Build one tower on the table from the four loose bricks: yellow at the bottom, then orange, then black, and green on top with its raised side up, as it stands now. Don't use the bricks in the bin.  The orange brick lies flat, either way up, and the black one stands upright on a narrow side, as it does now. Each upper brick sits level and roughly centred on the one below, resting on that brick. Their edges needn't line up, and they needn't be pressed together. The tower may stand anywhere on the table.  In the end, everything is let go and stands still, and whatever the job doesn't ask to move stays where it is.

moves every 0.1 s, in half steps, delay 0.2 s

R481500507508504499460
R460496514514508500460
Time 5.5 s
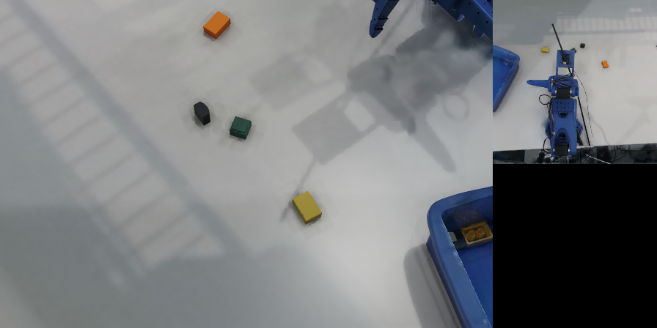C564 R529622339459586471445502584115

R435498526525506494460
R414498533531502489460
R397504540536490483460
R381508544535480477469
R377514544531472475484
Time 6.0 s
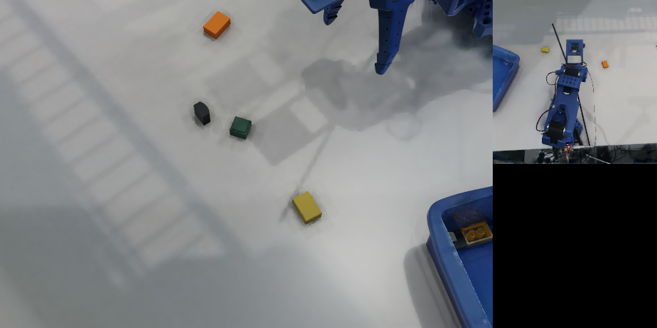C564 R517622343464592487444490582052

R377522544526464474495
R405532538519470477500
R428538531512478484500
R465530525506492487500
R489520524502500486500
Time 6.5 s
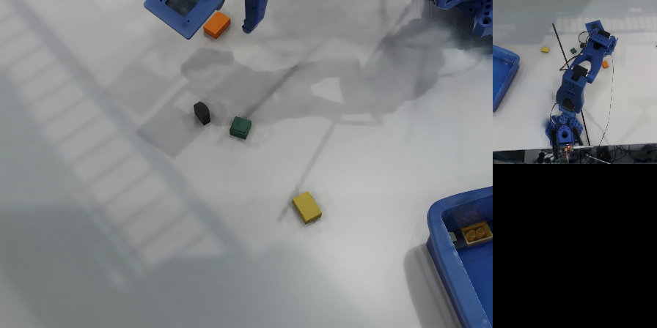C564 R493625350482598499423486563029

R495510519501502492500
R496506511
R495502507
R495500507
R495500509
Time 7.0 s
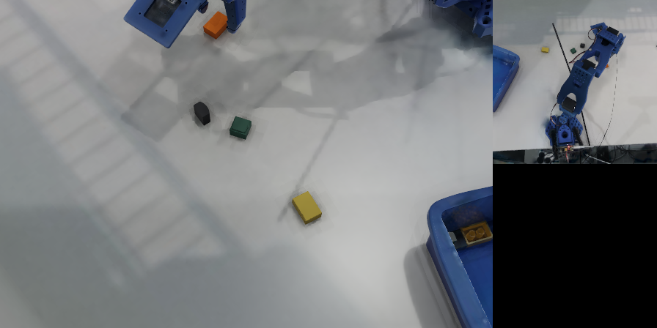C564 R491629352491600501421492561029

R495500509
R497502505
hold
hold
hold
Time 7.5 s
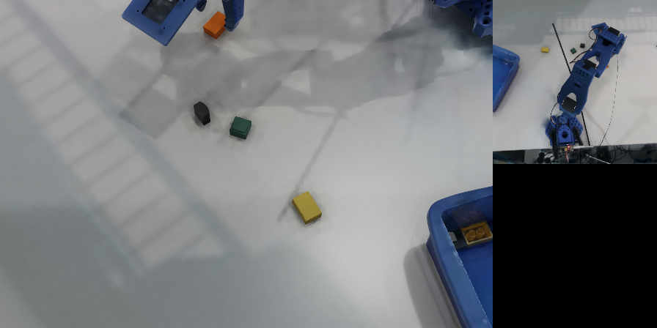C564 R490629353490600501421492561029

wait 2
R504508512500500502500
R507514521501500504500
R508510515
R501504504
R498506500500500500500
R500510500499500494500
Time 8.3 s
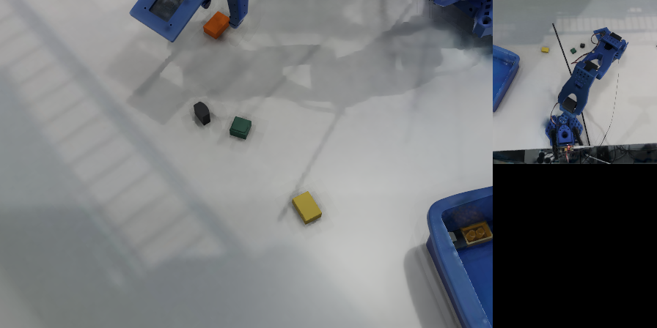C564 R491632356490599502421491561029

R500514500501500492500
R500514500501500492500
R502514500501500494500
R502516500501500494500
R500514500501500494500
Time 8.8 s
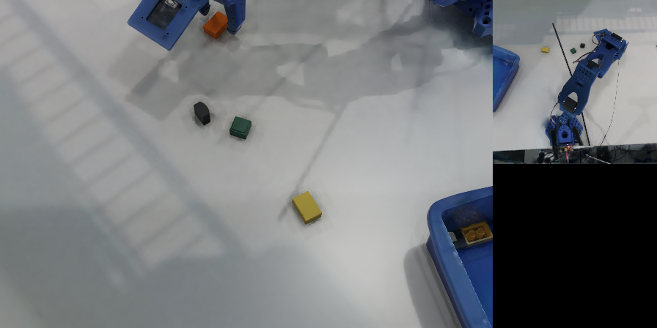C564 R491635356494600502421494561029

R500508500
R504508499
R506508499
R506506499
R506506499
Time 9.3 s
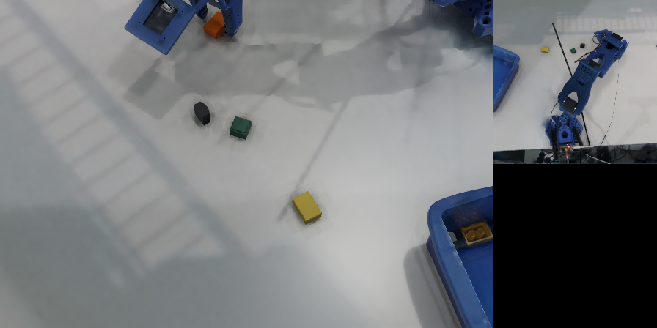C564 R490636356495600502421495561029

R504506499
R504506501
R504504499
R504504499
R502504502
R502504502
R504504499
hold
R502494498499500496495
R502488498501500492495
R497488496
R493490497
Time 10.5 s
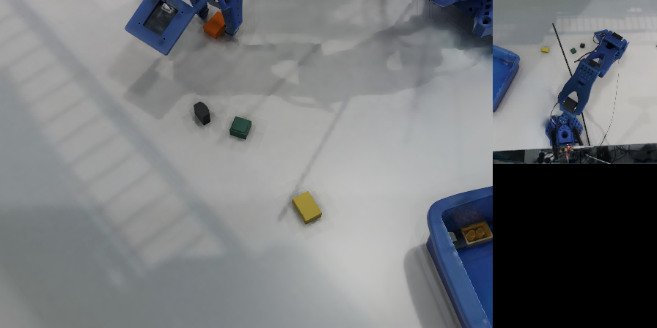C564 R491636356498600502421497561027

R493490497
R496490499
R494490499
R492490497
R494492499
R496492499
R498494498
R496496501
hold
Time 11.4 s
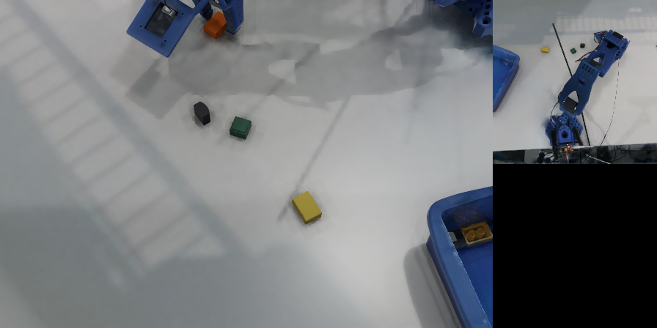C564 R492636356502600502421500561025

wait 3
R500498500500500502483
R500498500500500500483
R500498500500500500490
R502502500500500500494
R502502500500500500494
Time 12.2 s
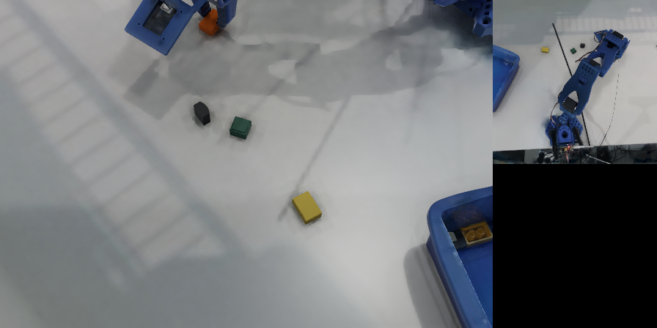C564 R491635356501600502421499561014

R500500500500500500494
R501482496
R501464494500498502490
R511462468499482504490
R521466438499468504490
R537480408499452504490
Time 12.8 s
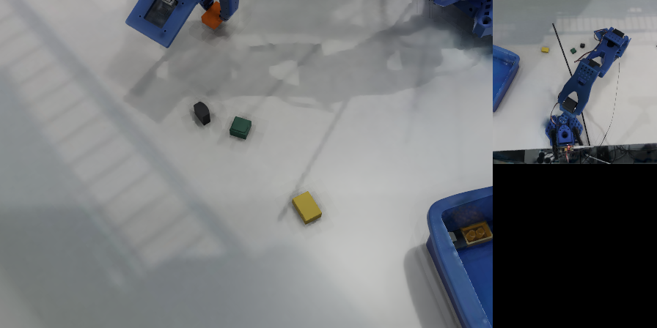C564 R492631355500600502420499560014

R546488390499442506490
R549496384497436507490
R548500386497436507490
R545504392497440507490
R542506399497446507490
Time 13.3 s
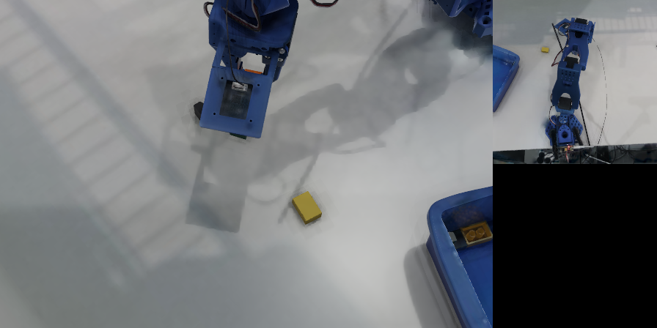C564 R502627330495600499402495518014

R530512427498462502490
R521514450498474502490
R518518471505486495490
R520520483511494490490
R511514494507500493490
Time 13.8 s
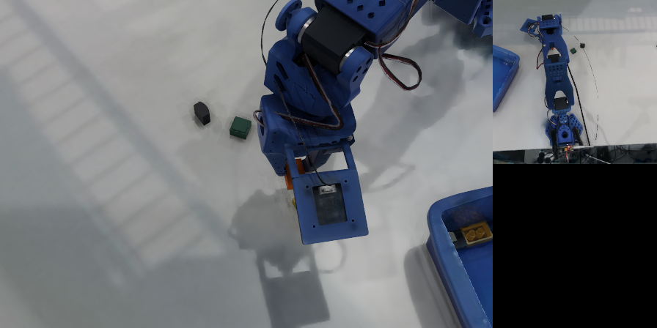C564 R510628310492600494402491484014

R506506497
R502502498
R502504500
R504504499
R504504501
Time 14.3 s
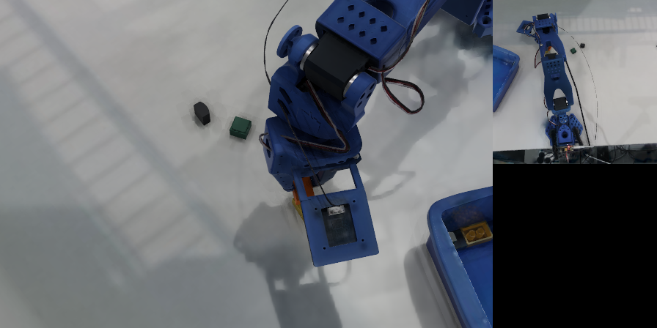C564 R511630308495600497402495481014

R502504502
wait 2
R503504495
R505508491502500498490
R507510491
R503508495504500497490
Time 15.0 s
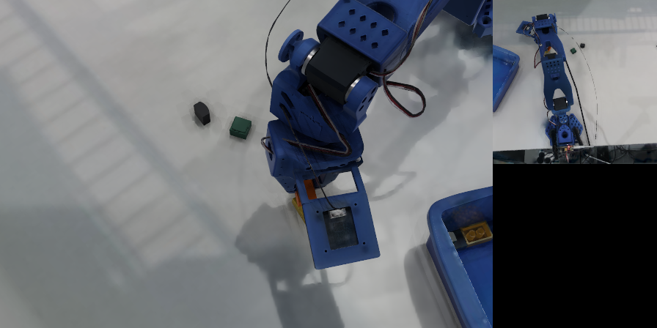C564 R512631308496600498402496482014

R500510498505500495490
R500506498
hold
hold
hold
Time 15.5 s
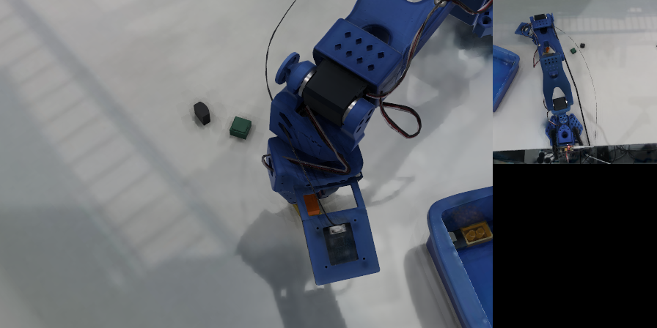C564 R512633307498600501402498481014

R500500502504500497514
R500498502505500495500
hold
R498496498500500500493
R500498500500500500491
R500498500500500500493
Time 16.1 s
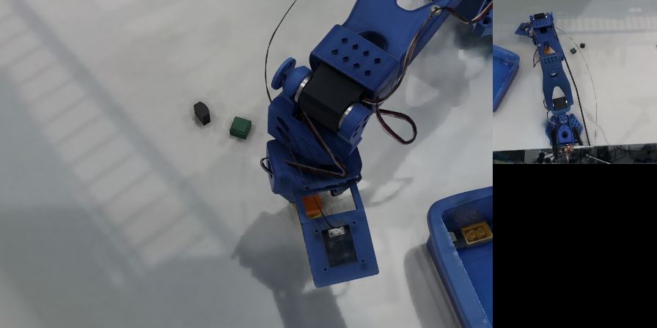C564 R513633307501600503402501481025

hold
R498496498
hold
hold
hold
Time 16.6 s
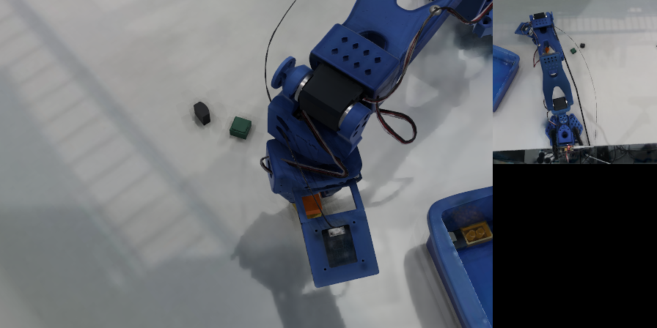C564 R513632307500600503402501481018

hold
R494494503500500500507
R488486502500498500507
R488476502498502502505
R490470503496504503500
R478470515495526505500
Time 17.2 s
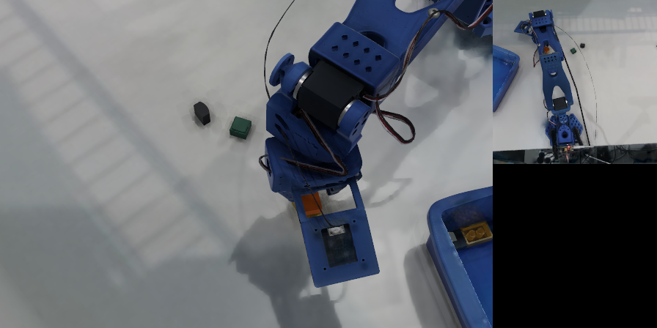C564 R513631307501600504402502481023

R463472526491546509500
R451478538488566512500
R444484547486580512500
R441492551484584513500
R441496549484582515500
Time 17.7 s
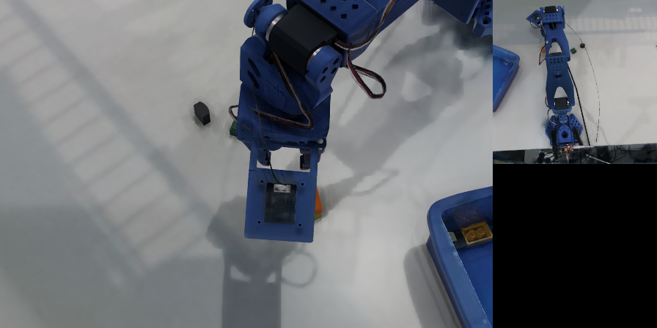C564 R505625313496600499402496519024

R446502548484576513500
R448504544484570513500
R463508534489552508500
R473512524491534507500
R483514521498516500500
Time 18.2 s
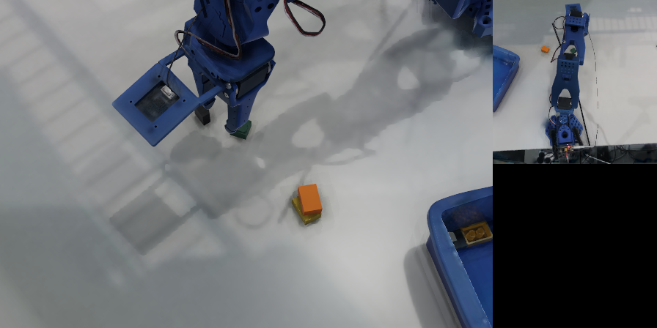C564 R491626323482598493437494577024

R489514524505506493500
R494510515503502495500
R495504507
R497500505
R496500503
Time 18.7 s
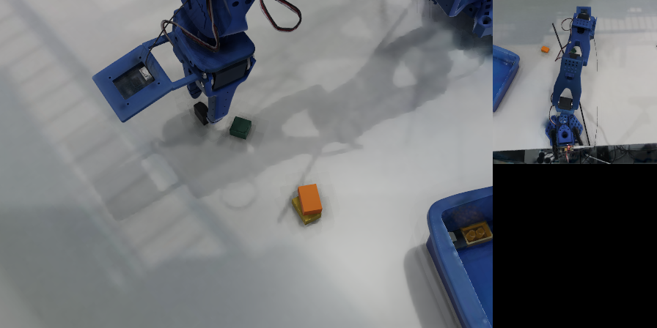C564 R489629327482598494447496585024

R496500503
R497500505
R499500504
hold
hold
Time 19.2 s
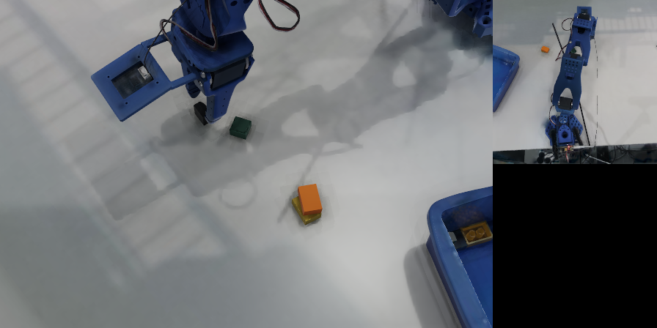C564 R488629327482598494447495585024

hold
R499506506502500498500
R498514512503500495500
R499514510503500495500
R501512504503500495500
R500514502503500493500
R502516502503500493500
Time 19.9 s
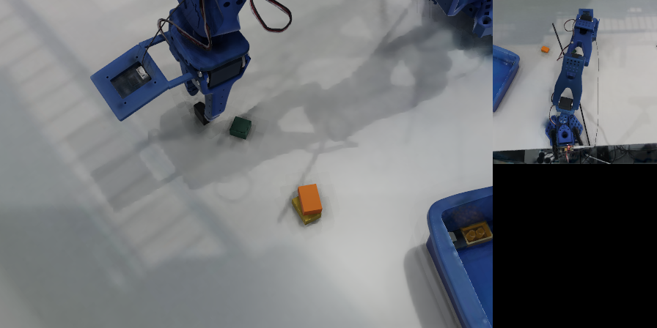C564 R488631329484599496447495584024

R500516500501500496500
R500514500503500493500
R502510500
hold
hold
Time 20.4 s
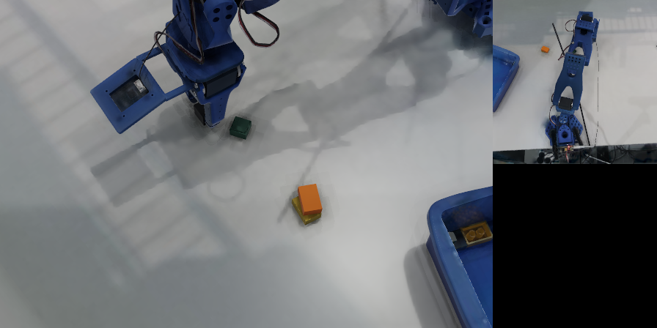C564 R488635329489599498446496584024

hold
hold
R500500500500500500484
R500500502500500500484
R500500500500500500490
R500500500500500500494
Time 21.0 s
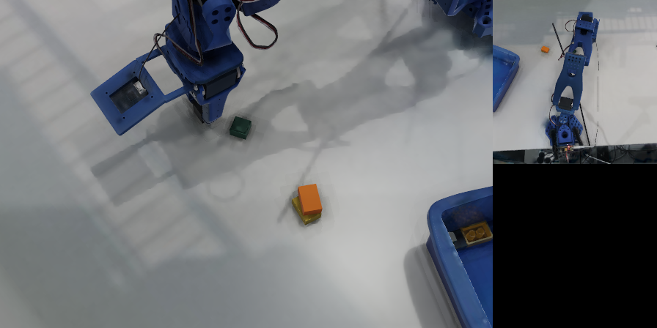C564 R488635329490599498446496584016

R500498500500500500494
R500500500500500500494
R502478500
R504458497500498502490
R517452477497488507490
R532454459496476511490
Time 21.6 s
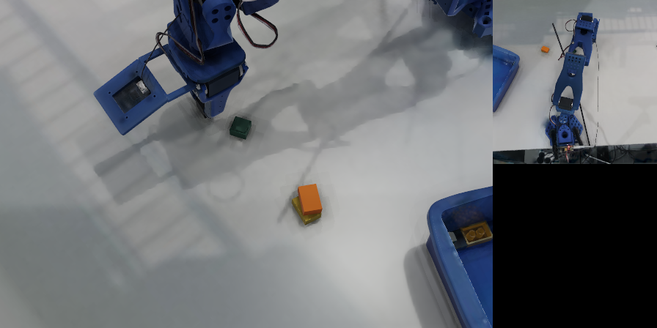C564 R489635330492600499446497584014

R557472437495462509490
R572482425494456511490
R574492426493454509490
R569496433493456509490
R549500450495468507490
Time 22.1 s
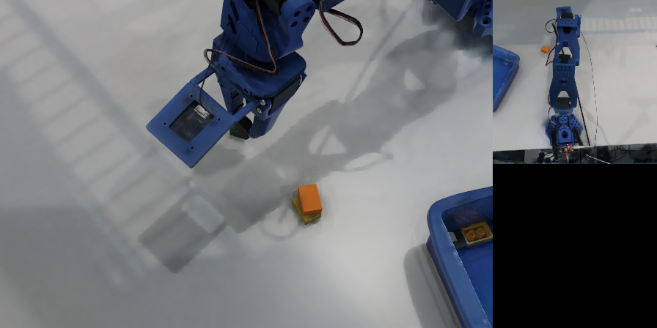C564 R501626318486599492427495568014

R535502464497478505490
R525506476502488498490
R521510481507494491490
R512508488505498493490
R507504495
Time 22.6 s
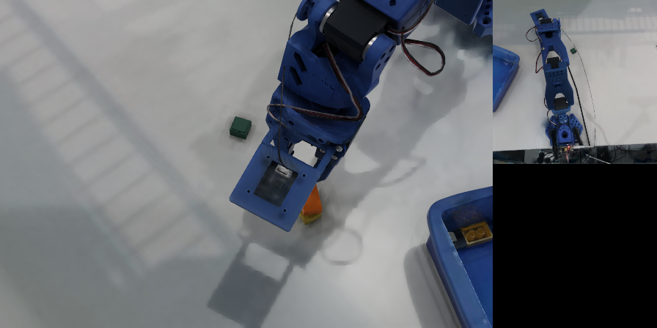C564 R510627308486598487414494551014

R504500497
R503500495
R503500495
R504500497
R504500497
hold
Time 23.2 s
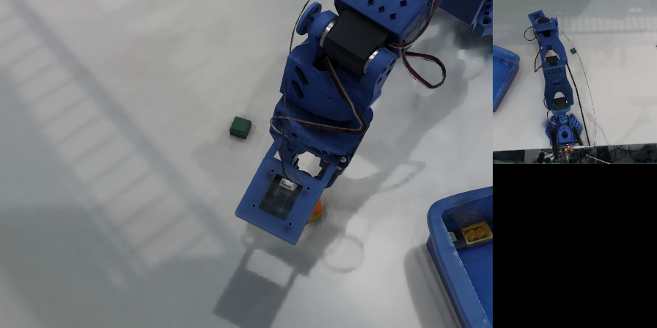C564 R511628307488599489413495550014

hold
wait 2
R503504495
R505508491502502498490
R505508493
R503508495505500495490
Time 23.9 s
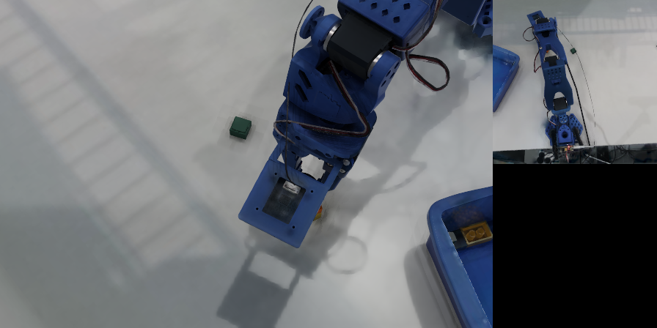C564 R512628307488599489414495550014

R502510500509498493490
R500508500505500495490
hold
hold
hold
